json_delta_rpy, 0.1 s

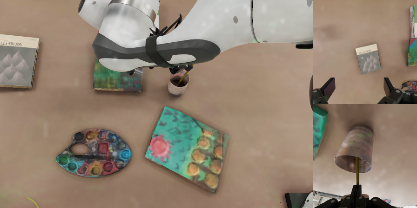R 414 -133 124, -1 -75 -66, 97 14 -18, 4. L 568 484 504, -3 -1 -100, -12 -99 2, 88. Camera 0 -3 721, 43 -5 -90, 0 -100 6

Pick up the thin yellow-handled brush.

{"right": {"grip": 0.48}, "left": {"position": {"x": -0.9, "y": -4.5, "z": -6.5}, "rotation": {"roll": -0.7, "pitch": 0.1, "yaw": 0.0}, "grip": 0.54}}
